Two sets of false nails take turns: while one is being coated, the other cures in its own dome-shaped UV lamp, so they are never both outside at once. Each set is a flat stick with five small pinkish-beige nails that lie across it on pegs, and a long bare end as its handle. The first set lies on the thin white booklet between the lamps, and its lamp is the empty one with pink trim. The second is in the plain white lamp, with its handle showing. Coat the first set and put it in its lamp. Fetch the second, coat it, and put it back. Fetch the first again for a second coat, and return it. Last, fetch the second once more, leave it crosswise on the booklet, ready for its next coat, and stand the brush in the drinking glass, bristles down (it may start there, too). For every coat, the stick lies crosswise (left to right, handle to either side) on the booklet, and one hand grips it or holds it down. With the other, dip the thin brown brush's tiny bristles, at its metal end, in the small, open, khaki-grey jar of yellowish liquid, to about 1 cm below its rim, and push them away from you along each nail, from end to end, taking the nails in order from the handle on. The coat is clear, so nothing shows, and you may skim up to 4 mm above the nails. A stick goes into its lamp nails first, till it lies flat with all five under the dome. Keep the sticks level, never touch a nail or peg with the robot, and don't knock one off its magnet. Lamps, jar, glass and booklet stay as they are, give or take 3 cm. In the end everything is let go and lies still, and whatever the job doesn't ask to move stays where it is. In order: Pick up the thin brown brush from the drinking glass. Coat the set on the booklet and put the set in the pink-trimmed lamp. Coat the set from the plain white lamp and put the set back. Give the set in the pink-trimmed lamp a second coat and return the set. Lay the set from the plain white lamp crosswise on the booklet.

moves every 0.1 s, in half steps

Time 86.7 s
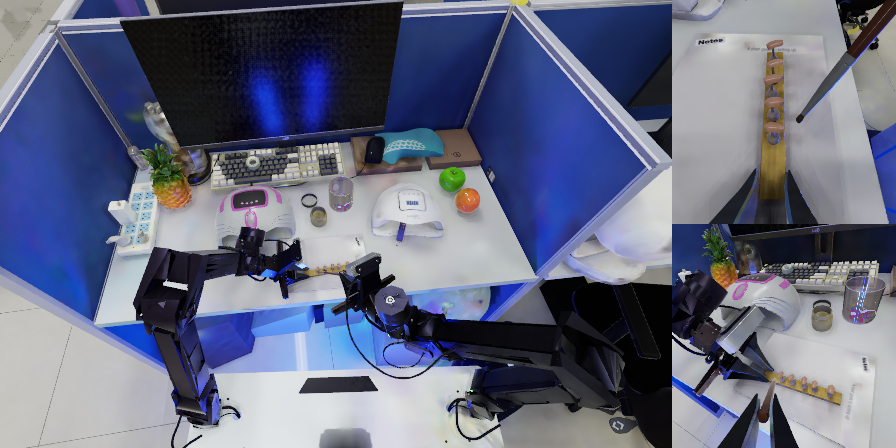C556 R502682343440530574580517558006 L480716359579559516520500402017

hold
hold
R498496501
hold
hold
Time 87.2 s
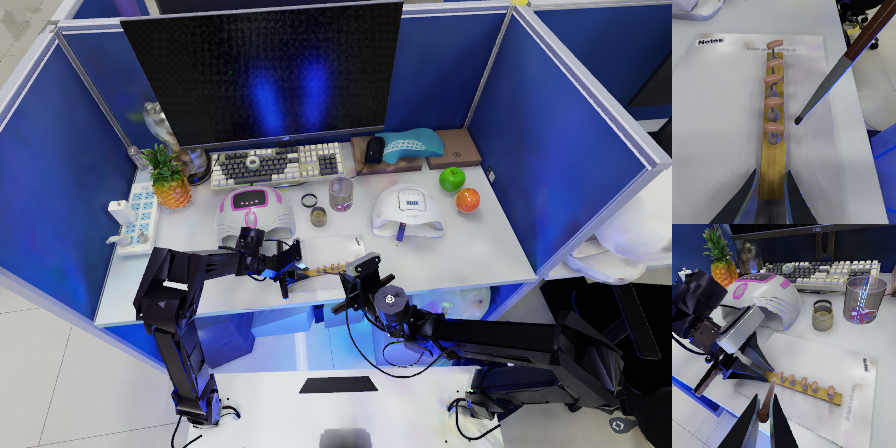C556 R502682343440530574580517558006 L480716359579559516520500402017

hold
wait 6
R498508501
R494514501
R496512506
R498508512
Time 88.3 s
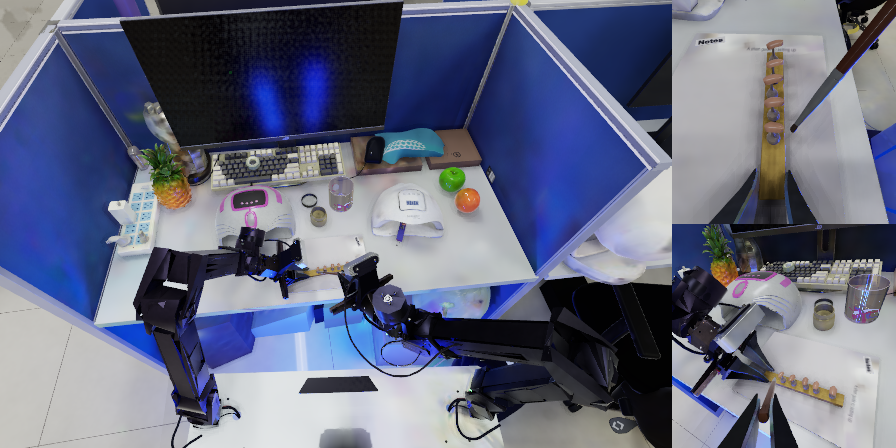C556 R501683344440530574580516558006 L480716359579559516520500402017

R500504515
R499502513
R497500514
R498502516
R498506516
